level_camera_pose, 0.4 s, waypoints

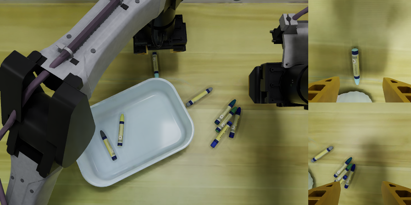R 201 498 167, -5 95 32, 100 4 3, 45. L -3 583 281, -1 100 1, 100 1 5, 47. Camera 647, -2 96 26, 100 2 0
R550624292495595532600504503045 L499646320499600501600501505047

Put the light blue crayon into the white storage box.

R556622294499594534600501499046 L498649322499600500600501508048
